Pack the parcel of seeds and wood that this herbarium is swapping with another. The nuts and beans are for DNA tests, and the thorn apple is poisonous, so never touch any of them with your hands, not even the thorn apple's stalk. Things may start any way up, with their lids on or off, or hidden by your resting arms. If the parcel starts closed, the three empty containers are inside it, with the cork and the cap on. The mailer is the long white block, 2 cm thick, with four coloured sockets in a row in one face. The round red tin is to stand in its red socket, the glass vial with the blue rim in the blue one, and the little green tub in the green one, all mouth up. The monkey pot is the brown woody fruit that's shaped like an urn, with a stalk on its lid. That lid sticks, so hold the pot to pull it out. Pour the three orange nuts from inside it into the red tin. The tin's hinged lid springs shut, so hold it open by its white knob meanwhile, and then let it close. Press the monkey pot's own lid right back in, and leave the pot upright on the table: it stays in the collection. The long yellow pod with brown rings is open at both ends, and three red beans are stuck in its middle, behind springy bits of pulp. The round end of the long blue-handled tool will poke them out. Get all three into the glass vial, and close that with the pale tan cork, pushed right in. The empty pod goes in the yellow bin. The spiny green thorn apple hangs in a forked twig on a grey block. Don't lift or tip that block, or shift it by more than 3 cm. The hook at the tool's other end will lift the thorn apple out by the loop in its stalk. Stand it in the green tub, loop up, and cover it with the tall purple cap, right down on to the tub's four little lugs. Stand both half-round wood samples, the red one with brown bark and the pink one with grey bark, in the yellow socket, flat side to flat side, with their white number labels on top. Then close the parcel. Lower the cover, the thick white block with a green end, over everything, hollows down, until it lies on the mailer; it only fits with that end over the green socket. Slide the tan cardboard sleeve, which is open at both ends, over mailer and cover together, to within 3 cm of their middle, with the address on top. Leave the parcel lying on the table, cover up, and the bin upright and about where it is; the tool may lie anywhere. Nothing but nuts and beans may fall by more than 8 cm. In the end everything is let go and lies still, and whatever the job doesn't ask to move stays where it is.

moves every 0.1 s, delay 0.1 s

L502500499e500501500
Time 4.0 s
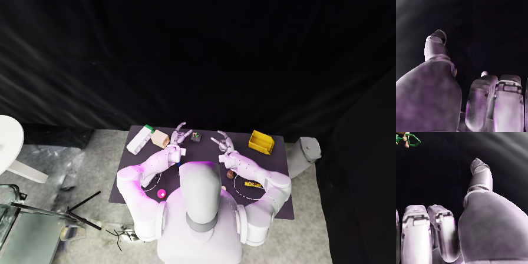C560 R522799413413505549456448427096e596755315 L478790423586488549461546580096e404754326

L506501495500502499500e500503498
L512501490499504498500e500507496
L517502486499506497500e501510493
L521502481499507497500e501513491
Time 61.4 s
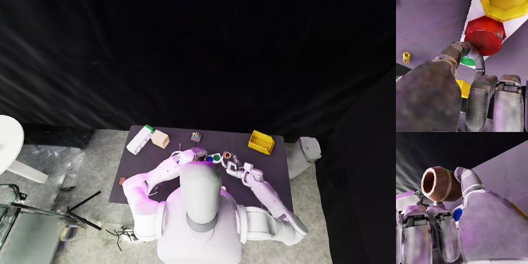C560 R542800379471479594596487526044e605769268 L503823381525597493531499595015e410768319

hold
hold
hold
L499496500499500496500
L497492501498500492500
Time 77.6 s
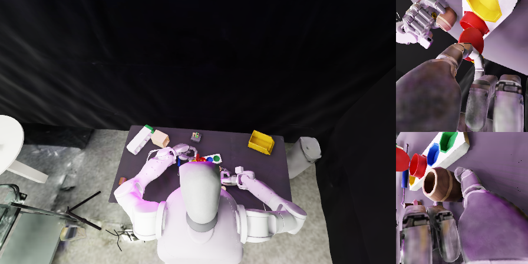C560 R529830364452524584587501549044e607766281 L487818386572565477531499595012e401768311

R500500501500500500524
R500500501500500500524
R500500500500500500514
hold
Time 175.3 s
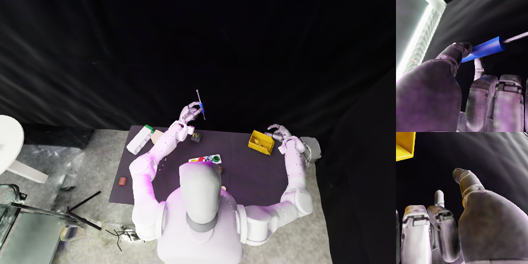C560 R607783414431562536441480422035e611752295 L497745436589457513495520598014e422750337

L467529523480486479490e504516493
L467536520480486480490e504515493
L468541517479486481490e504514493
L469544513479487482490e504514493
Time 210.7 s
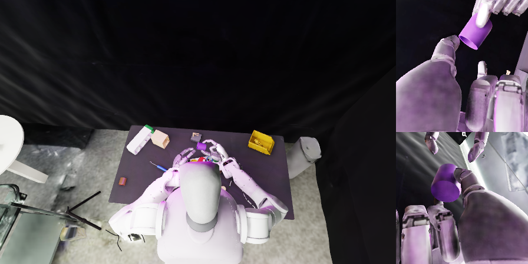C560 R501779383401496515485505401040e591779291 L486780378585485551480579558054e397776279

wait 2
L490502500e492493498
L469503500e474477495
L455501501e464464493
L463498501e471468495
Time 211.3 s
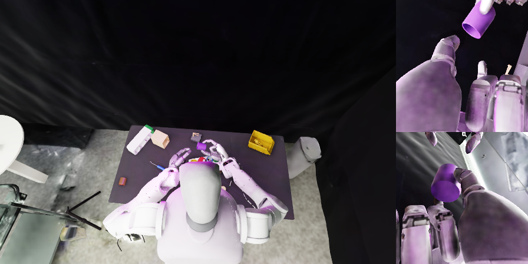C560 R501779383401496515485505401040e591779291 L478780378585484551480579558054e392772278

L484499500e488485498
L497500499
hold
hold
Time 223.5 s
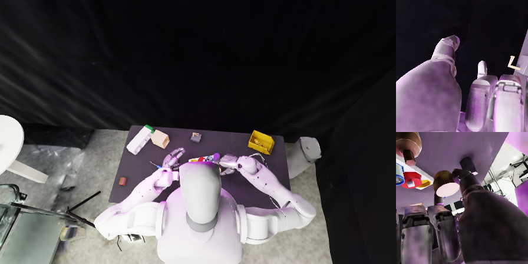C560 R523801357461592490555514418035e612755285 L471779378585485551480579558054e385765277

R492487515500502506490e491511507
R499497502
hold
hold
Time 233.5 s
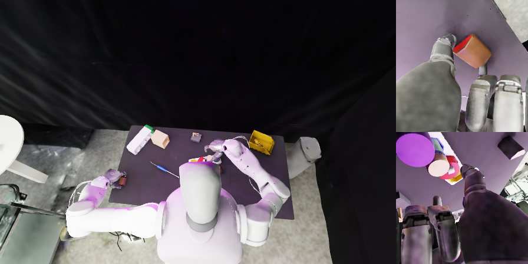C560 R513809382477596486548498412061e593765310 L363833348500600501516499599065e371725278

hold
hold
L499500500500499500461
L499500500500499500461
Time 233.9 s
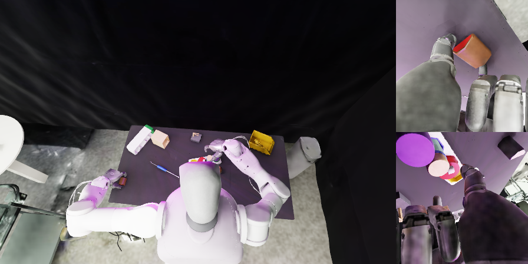C560 R513809382477596486548498412061e593765310 L363833348500600501516499599055e371725278

L500500500500500500485
L500500500500500500489
L500500500500500500489
L500500500500500500489
L500477500
L500455500
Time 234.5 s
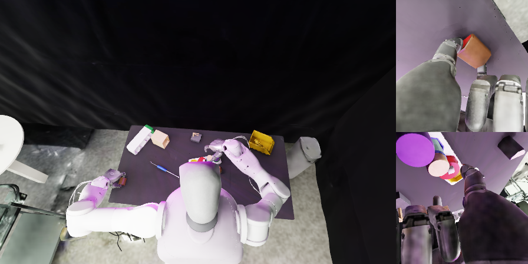C560 R513809382477596486548498412061e593765310 L363831349499600500516500599043e371726276

L498470499
L499494498
hold
hold
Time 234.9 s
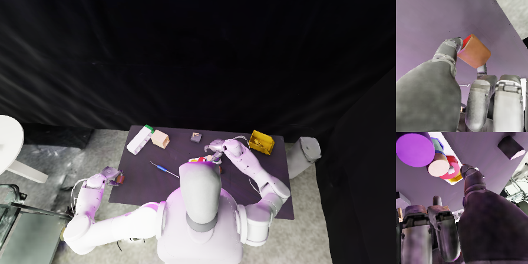C560 R513809382477596486548498412061e593765310 L362821348500600501515499599043e373731262

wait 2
L502500501e500501500
L507502502501501498490e501503499
L513504503502501497490e501506500
L520506505503501496490e501508500
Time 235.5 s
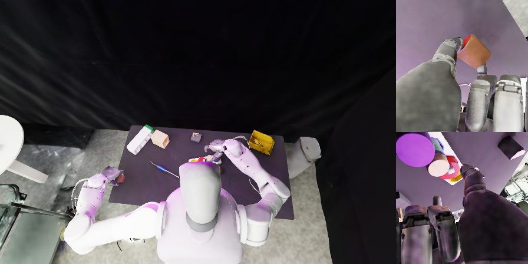C560 R513809382477596486548498412061e593765310 L365822349501600502516498599043e373732263

L527507508504502494490e502511501
L534507510504503492490e502514502
L541507513505504491490e503516504
L548506515506505491490e503517506
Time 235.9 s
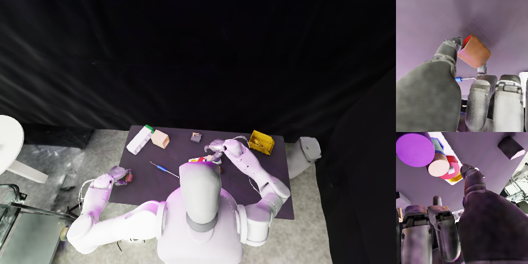C560 R513809382477596486548498412061e593765310 L377825352511599507519491598043e374737263

L553503518506506490490e504518508
L558500519507507489490e505520510
L563496520508508488490e505519512
L566493519507508488490e505518515
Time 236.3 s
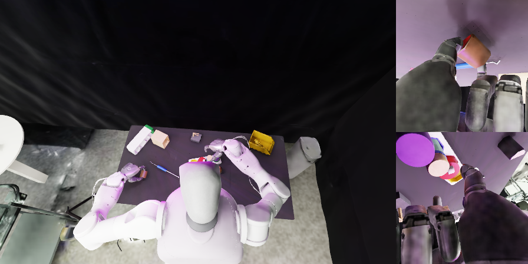C560 R513809382477596486548498412061e593765310 L401827360528595514527478594043e375745267

L568489518507509489490e506517518
L568485517508510489490e506516520
L567482515508510490490e506514521
L564479511507510491490e506511522
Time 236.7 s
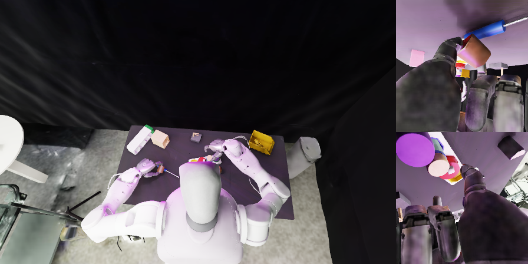C560 R513809382477596486548498412061e593765310 L430822367545587519535464586043e378752275

L560478508507511491490e506509523
L555478505507511492490e506507523
L549479502506510494490e506505521
L541481501505509495490e505503519
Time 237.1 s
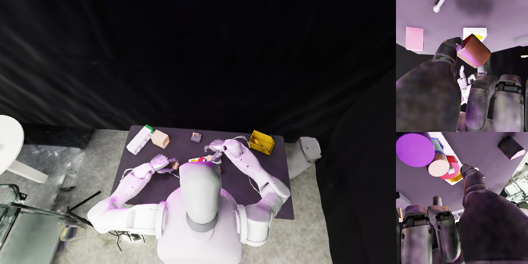C560 R513809382477596486548498412061e593765310 L455814369558579518543451576043e380755284

L535483499504508496490e504501517
L527486498503506496490e503500514
L519490499503504497490e502500510
L511495499502502499490e502500506
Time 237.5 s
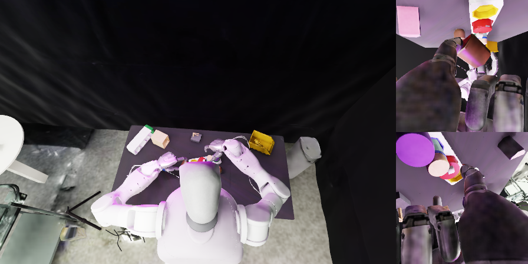C560 R513809382477596486548498412061e593765310 L468807369565575516547444568043e382756291

L504498500e501500502
hold
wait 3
R496502499497500502500e497501502
R483505496489500506500e488503509
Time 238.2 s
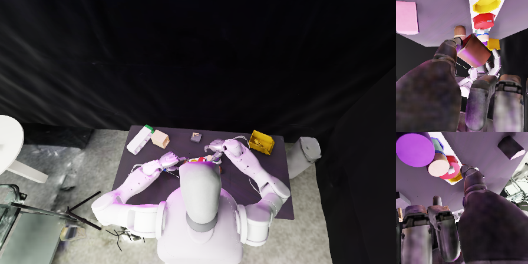C560 R513809382477596485548498412061e592765311 L470806369565574516548443567043e382756292

R467507491479500511500e477505517
R455503487473499516500e468506522
R448496486470498519500e462505523
R446489488470498519500e459502523
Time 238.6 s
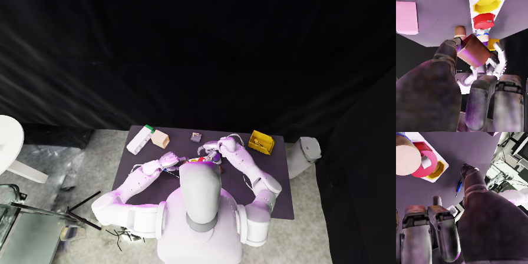C560 R498810378460580455551478417061e582767317 L470807369565574516548443567043e382756292

R452483490474498517500e462499520
R462482493480498514500e469498515
R477488496488499508500e480498509
R491495498495499503500e492499503
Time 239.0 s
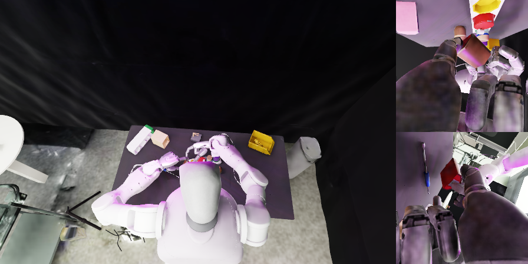C560 R480803374446547430560463429061e568767324 L470806369565574516548443567043e382756292

hold
hold
hold
hold
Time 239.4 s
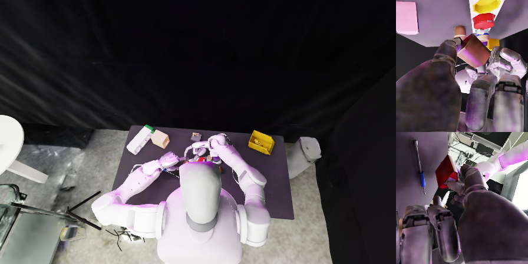C560 R480803374446546429560462430061e566767325 L470806369565574516548443567043e382756292

R496503496e500502498
R490507488e499506495
R488508487500499500500e499508494
R495504494e498504498
R498500499
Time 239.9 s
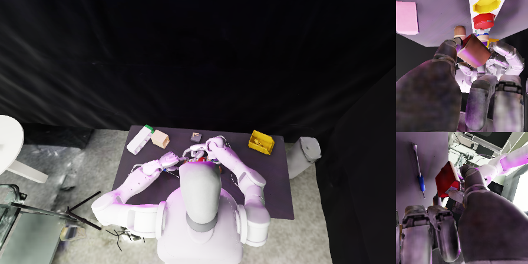C560 R476805370447546429561462430061e566769323 L470806369565574516548443567043e382756292

hold
hold
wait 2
R500501500500500500463
R500501500500500500463
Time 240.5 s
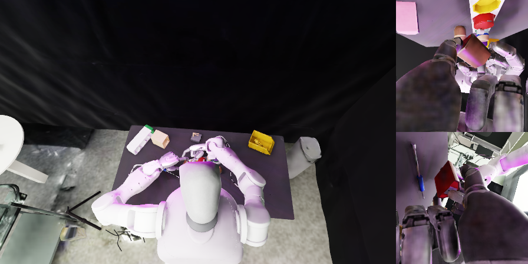C560 R476805370447546429561462430051e565769323 L470807369565574516548443567043e382756292

R500500500500500500486
R500500500500500500489
R500500500500500500489
R500500500500500500489
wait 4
L500500500500500500521
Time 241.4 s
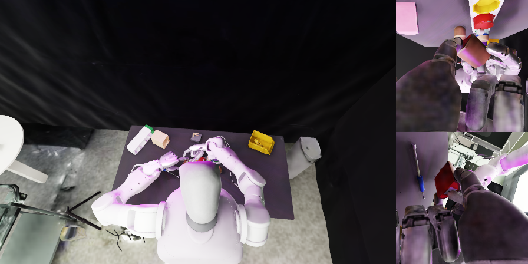C560 R476805370447546429561462430041e565769323 L470807369565574516548443567043e382756292

L500500500500500500521
L500500500500500500511
hold
hold
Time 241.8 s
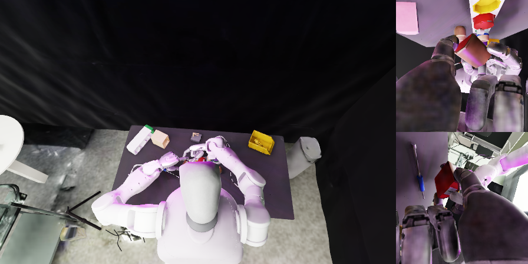C560 R476805370447546429561462430041e565769323 L470807369565574516548443567056e381755291

hold
L493494500e496494498
L476480498e486478491
L461465495500499500500e478460485
L458457492e478449483
L467459490e483451486
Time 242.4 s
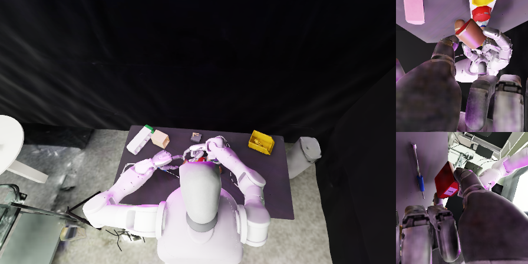C560 R476805370447546429561462430041e565769323 L459795367566574517547443568056e376745288

L480472492500501501500e491466491
L492490496e497486497
hold
hold
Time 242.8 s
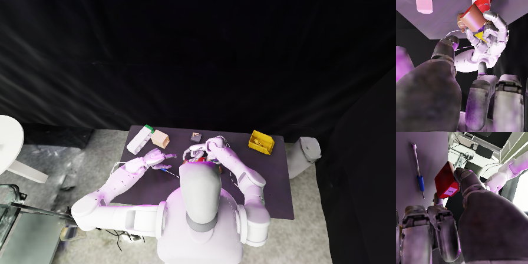C560 R476805370447546429561462430041e566769323 L452786365565574516548443567056e372733284

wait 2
R501503500503499498490e502499500
R503510502511497493490e505496502
R505517504521494488490e508491504
R509521507529491485490e511488506
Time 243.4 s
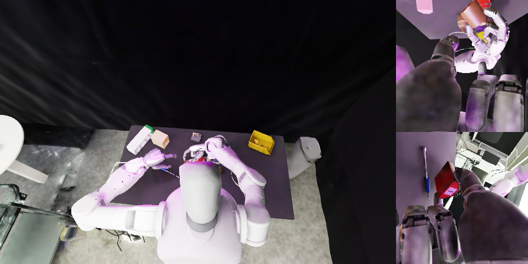C560 R477808371453558433561466428041e567767324 L452786365565574516548443567056e372733284

R513522510534487484490e513485507
R514519511535485484490e513484507
R514514510534483486490e513484506
R513510509529483488490e511486505
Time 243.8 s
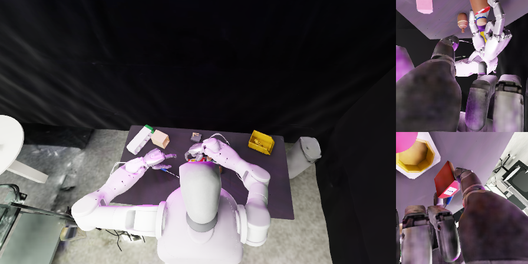C560 R482818375481592466570489430041e572762327 L452786365565574516548443567056e372733284

R510506506522486491490e509489503
R505502503513491495490e506493502
R502501501505496499490e503497501
hold
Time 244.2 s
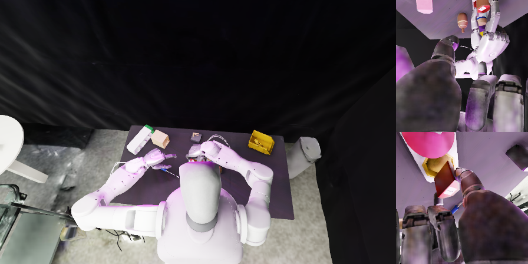C560 R486820377495599491581499441041e575757328 L452786365565574516548443567056e372733284

hold
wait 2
R500501499
R500503499
R500504499500499499490
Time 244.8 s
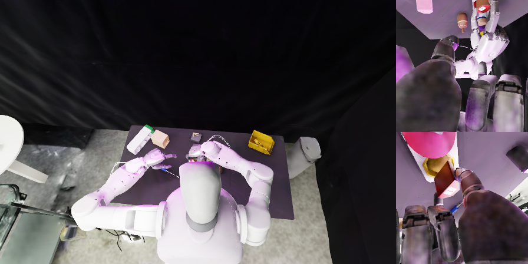C560 R486821377495599492581499441041e575757328 L452786365565574516548443567056e372733284

R500504499
R500504499
R500504500500499500490e499495503
R500504499e499493504
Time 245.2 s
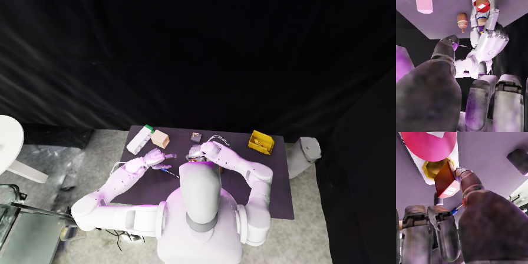C560 R486822376496600491582499442041e574757328 L452786365565574516548443567056e372733284

R500503500
R500504500
R499504500
R499504500
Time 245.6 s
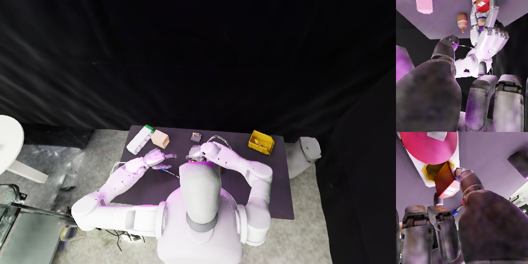C560 R486824376496600491582499443041e574756329 L452786365565574516548443567056e372733284

R500504500
R500504500
R500504500
R500503499
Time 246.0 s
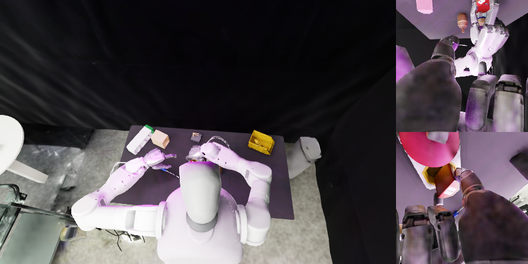C560 R486825376496600492582499443041e574757329 L452786365565574516548443567056e372733284

hold
hold
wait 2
R500500500500499500515
R500500500500499500515
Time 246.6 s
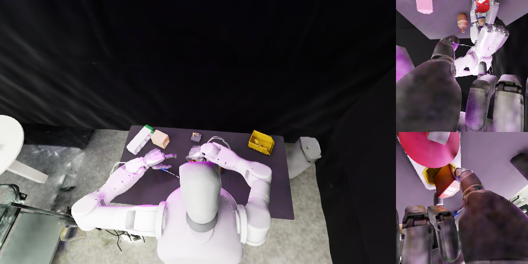C560 R486826376495600492582499443041e573757329 L452786365565574516548443567056e372733284

R500500500500500500509
hold
R500489500
R500478500
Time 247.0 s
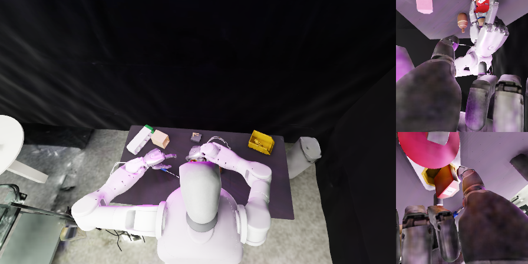C560 R486825376496600491582499443048e574757329 L452786365565574516548443567056e372733284

R500484502
R500496501
hold
hold
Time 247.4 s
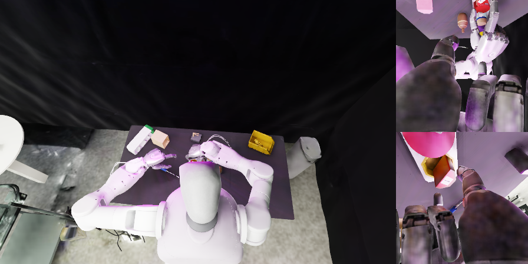C560 R486820376496600492582499443048e575754330 L452786365565574516548443567056e372733284

R499498497501498500500e501497501
R496494488504494499500e505491502
R493490475506488498500e508484504
R494489462507484498500e511478505
R498491452506482498500e514473504
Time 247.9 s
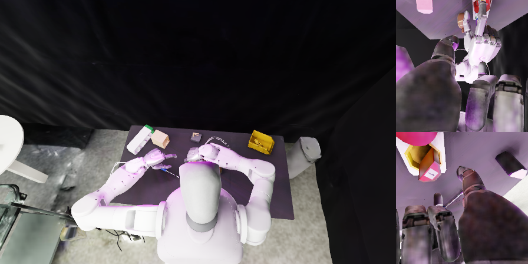C560 R484818368498600498589501455048e578750331 L452786365565574516548443567056e372733284

R504494444504482498500e514472503
R509496441502484498500e514473501
R513497445500486498500e513476499
R512497456499490499500e510481499
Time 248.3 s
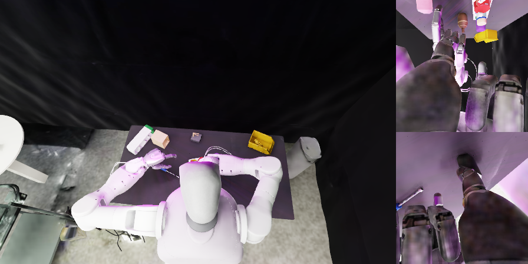C560 R486815344501600502598500479048e583739332 L452786365565574516548443567056e372733284

R508498474499494500500e506488499
R504499490e502495500
hold
hold
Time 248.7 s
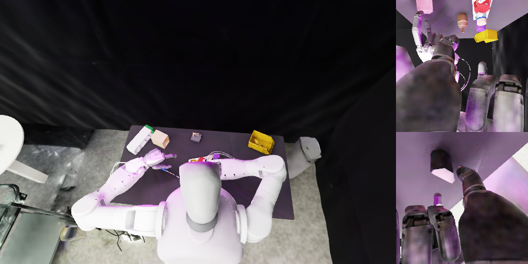C560 R490815334501600501599499486048e585735332 L452786365565574516548443567056e372733284

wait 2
R499511500e497505501
R500530499500501500500e493515501
R500534497e493517500
R500517497e496509500
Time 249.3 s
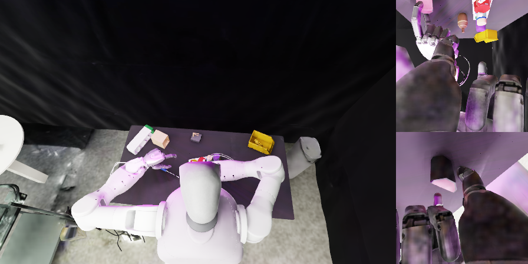C560 R490822334501600501599499486048e584737332 L452786365565574516548443567056e372733284

R500503500
hold
hold
hold
R500500500500500500460
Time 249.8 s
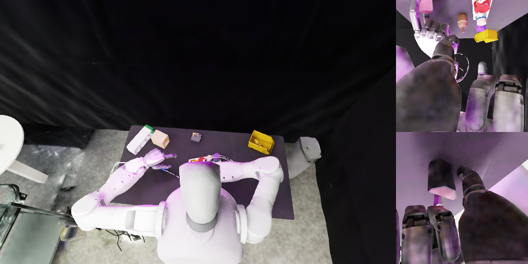C560 R490825334501600501599499485048e583739332 L452786365565574516548443567056e372733284

R500500500500500500460
R500500500500500500481
R500500500500500500492
R500500500500500500492
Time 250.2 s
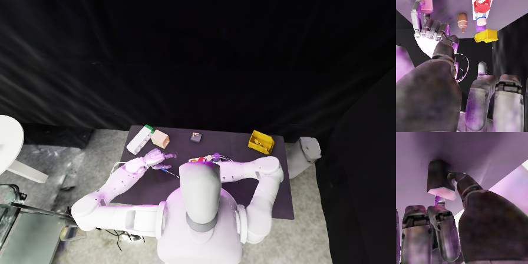C560 R490825334501600501599499485019e583739332 L452786365565574516548443567056e372733284

R500500500500500500492
R500489500
R500478500
R500485500
R500497500
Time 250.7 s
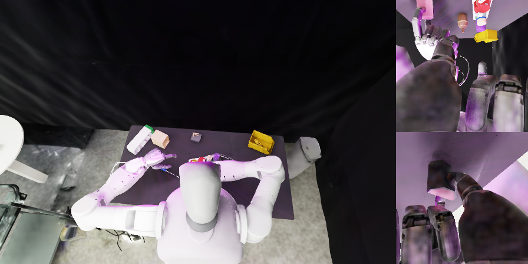C560 R490820334501600501599499485019e584737332 L452786365565574516548443567056e372733284

hold
hold
R499499502500500501490e500499500
R497496508501500504490e501497500
R495492517502500507490e502494500
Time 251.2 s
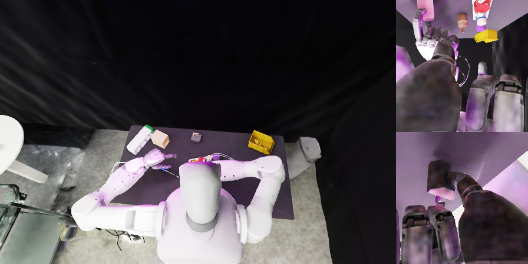C560 R489819335499600502599501485019e585736332 L452786365565574516548443567056e372733284

R495487526502500510490e503492500
R495482532503499513490e504490499
R496477537505499515490e505488499
R498472541507498517490e505487499
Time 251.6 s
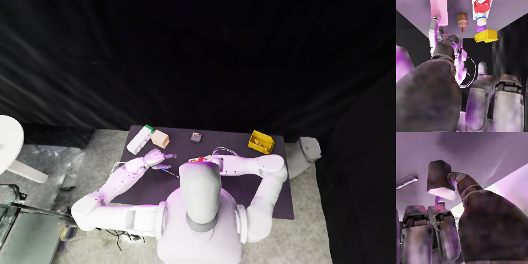C560 R486813347482598506597518487019e586733331 L452786365565574516548443567056e372733284

R501468543509497517490e505486498
R505465542510497517490e505486498
R507463539511496516490e505487497
R510464535512496514490e505489497
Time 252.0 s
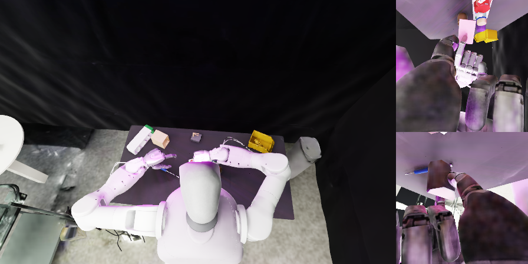C560 R487799364457589517590544496019e588727331 L452786365565574516548443567056e372733284

R510467529511496512490e504490497
R510472523510497509490e503491498
R509478517508497507490e503493498
R506487510505498504490e501496499
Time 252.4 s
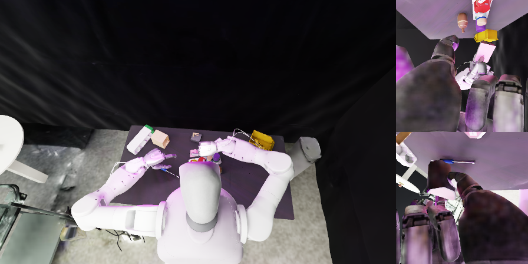C560 R491786376442577527581558509019e590723330 L452786365565574516548443567056e372733284

R502495504e501499500
hold
hold
hold
